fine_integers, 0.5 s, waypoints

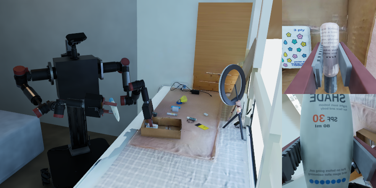R 675 77 299, 42 89 -15, -41 5 -91, 53. L 538 381 74, 12 17 -98, 82 -57 1, 16. Base. Head 28 46. Camera 1875 -320 843, -85 40 -34, 42 91 0
67487,7715,29947,-15662,7053,-268,5331,53815,38085,7372,-26911,-14037,-2886,1586,0,0,0,4890,8008

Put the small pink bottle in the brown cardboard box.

67507,7686,29962,-15647,7047,-267,1237,53853,38087,4358,-26857,-14098,-2756,1053,1,1,-1,4879,8012
